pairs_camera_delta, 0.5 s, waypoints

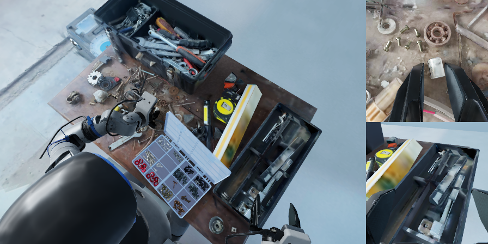R 234 207 497, 25 -79 56, 96 27 -5, 82. L -101 -43 722, 40 -32 86, 83 53 -18, 20. Camera 680, 0 -32 -95

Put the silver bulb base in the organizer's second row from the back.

R: position x=+0 y=+0 z=+0 rotation rx=+0.0 ry=+0.0 rz=-0.1 | L: position x=-2 y=-1 z=-8 rotation rx=+0.0 ry=+1.0 rz=+1.2 grip=-20
